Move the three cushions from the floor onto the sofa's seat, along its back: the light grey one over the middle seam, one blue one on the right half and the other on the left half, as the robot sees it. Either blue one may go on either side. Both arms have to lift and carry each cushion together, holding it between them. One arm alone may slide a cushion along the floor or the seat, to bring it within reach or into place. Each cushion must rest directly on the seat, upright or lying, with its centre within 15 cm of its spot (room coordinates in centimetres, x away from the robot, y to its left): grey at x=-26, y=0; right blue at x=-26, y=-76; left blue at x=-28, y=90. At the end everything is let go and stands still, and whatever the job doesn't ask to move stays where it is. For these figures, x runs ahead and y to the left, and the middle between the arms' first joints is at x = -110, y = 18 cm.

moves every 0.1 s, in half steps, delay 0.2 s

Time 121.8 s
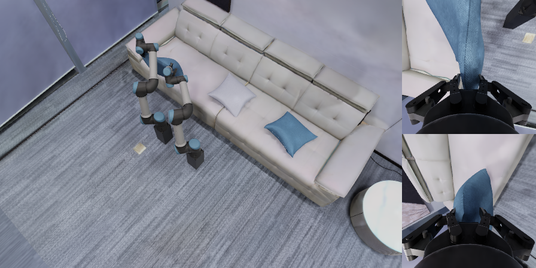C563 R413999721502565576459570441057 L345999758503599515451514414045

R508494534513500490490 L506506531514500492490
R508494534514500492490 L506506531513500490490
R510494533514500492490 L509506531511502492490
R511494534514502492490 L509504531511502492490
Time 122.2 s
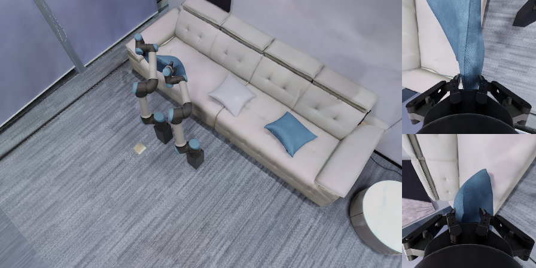C563 R415999727506559581463576447057 L347999763508597523452524416044

R507494522509502496490 L507506522508502494490
R505500524506502495490 L504512522506500495490
R505502524506500495490 L505518524505500496490
R506504531508500494490 L506518531506500495490
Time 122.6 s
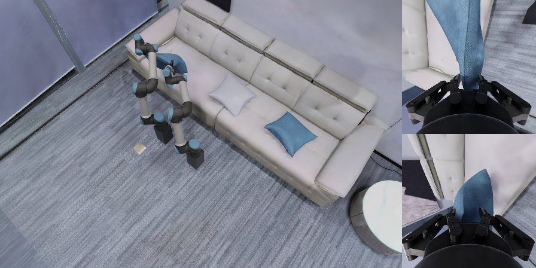C563 R416999731509554583465580452056 L348999768512595528452530418044

R507504530509500496490 L509518531505502494490
R507506530508502497490 L509520531505502494490
R507506530508502497490 L509522531505502494490
R507506530508502497490 L509522531506500495490
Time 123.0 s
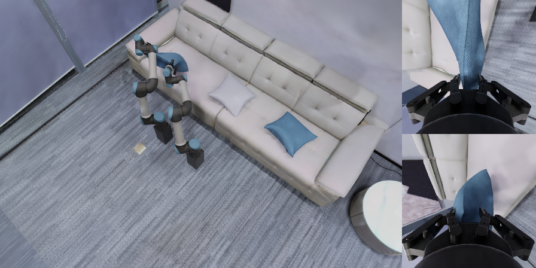C563 R418999736511551586467583455056 L349999773515594532453535419043

R506504528509500496490 L509522531506500495490
R508506527508500497490 L509524528
R508506527506500495490 L509524528502502496490
R508510527505502496490 L509526528502502496490
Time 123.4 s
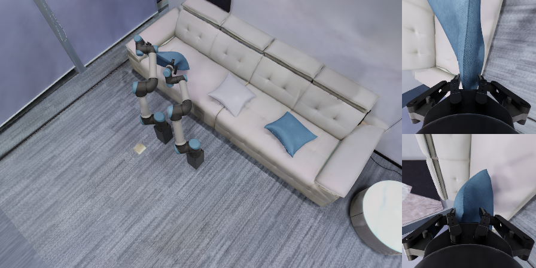C563 R419999741513547587469586458056 L351999778517592536453540421043

R506508528505502496490 L510526530
R506510528506502498490 L510524530503502498490
R506510528506500498490 L510524530502502496490
R507510525506500498490 L510524530504502495490
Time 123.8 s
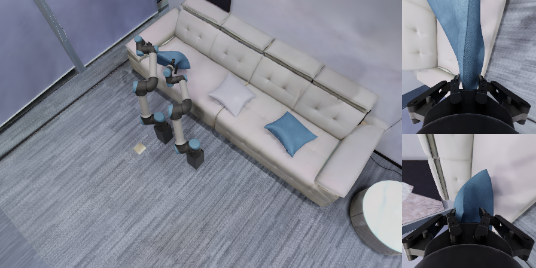C563 R420999745515545588471587460056 L352999782519591537453541422042

R507508525506500498490 L509526528
R507508525506502498490 L509524528503500498490
R507510525506502498490 L509526528503500498490
R507510525 L510526530503502498490
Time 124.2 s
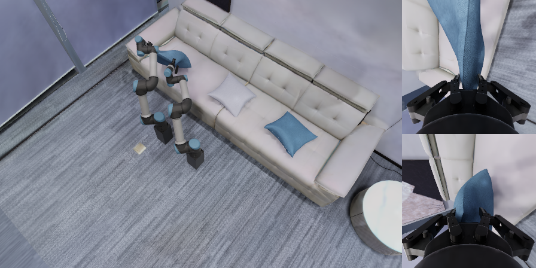C563 R421999750516543589472588462056 L353999787521590538454544423042

R507510525506500498490 L509526528502502496490
R508510527505500496490 L511526527
R508510527506500498490 L511526527502502496490
R508510527505502496490 L510526530503502498490
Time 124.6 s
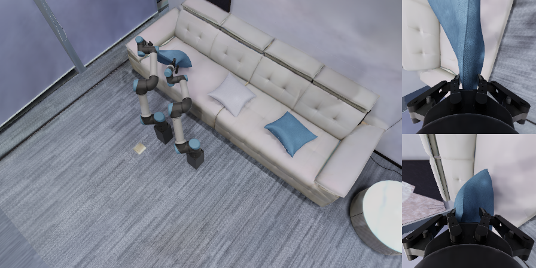C563 R422999754517541590473589464056 L354999792523589540454546424041

R507510525506502498490 L510524530
R507510525506502498490 L511526527503500498490
R505512524 L508526527504500495490
R507510525506500498490 L511526527504502495490
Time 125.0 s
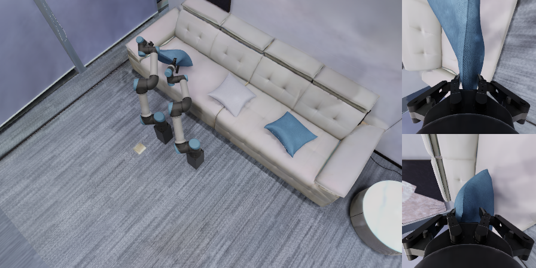C563 R423999758519539590474590466056 L356999796524588542454548425041

R507510525506500498490 L509528528502502496490
R506510528508500497490 L509528528503502498490
R505510526506500498490 L509526528
R507508525506502495490 L512526529505502496490
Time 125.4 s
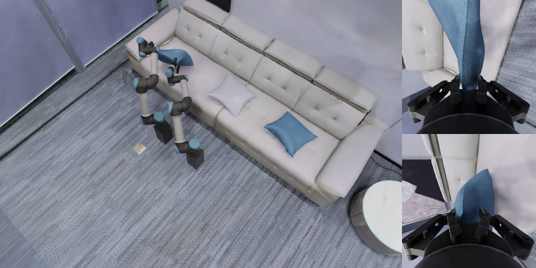C563 R424999763519537591475592468056 L357999801526586544455551427040

R508508524505502496490 L512526526
R508510524508500497490 L512526526504500495490
R507512525508500497490 L509528526504500495490
R507512525508500497490 L511528527504500495490
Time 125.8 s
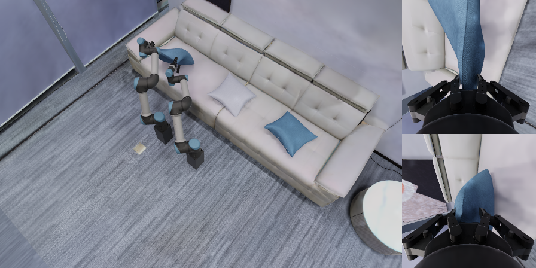C563 R426999767521534592477593471055 L358999805528585546455553428039

R505512526506500495490 L511528527505502496490
R505512526508500497490 L509530526505500496490
R507512525508500497490 L511528527506500495490
R507514525508500497490 L511530527504500495490
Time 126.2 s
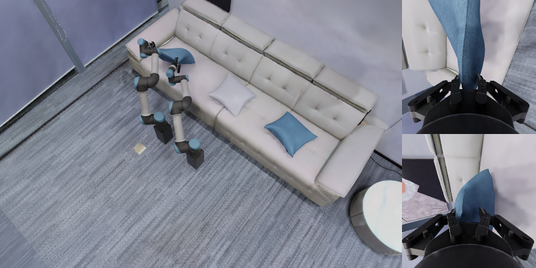C563 R427999771522530593480594474055 L359999810530582548456557430039

R505512524508498497490 L512528526504502495490
R507512525509498496490 L510530523505500494490
R508512524511498494490 L510530520508500491490
R507514525511498492490 L509534518508498491490
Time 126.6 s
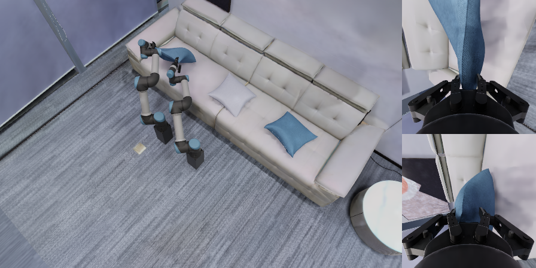C563 R428999776522527594482596477055 L360999814532580551458560432038

R507514525511498492490 L509534518508498491490
R507514525511498492490 L507534520508498491490
R507516525512496493490 L509534518508498491490
R504514522511496494490 L508532517507498492490
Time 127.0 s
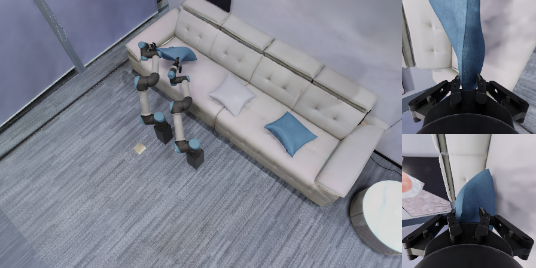C563 R430999780523520595487598483055 L361999817535575556462566436038

R505518516509496496490 L507536512508498494490
R503518510508498494490 L507538510505500494490
R502522509508498494490 L506542508505500494490
R503520510508498494490 L506540508505500494490
